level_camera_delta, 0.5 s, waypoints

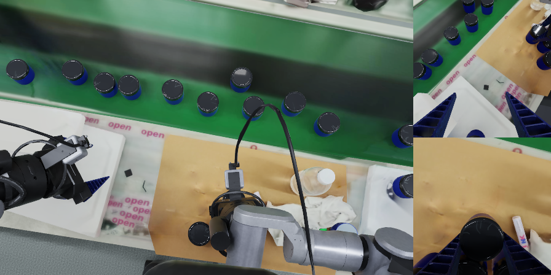R 70 988 39, -4 94 34, 100 1 9, 58. L -242 826 120, 55 77 32, 50 0 -87, 81. Camera 1023, 0 98 21, 100 0 0

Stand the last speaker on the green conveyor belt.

R522441513500500500486 L500500500500500500502
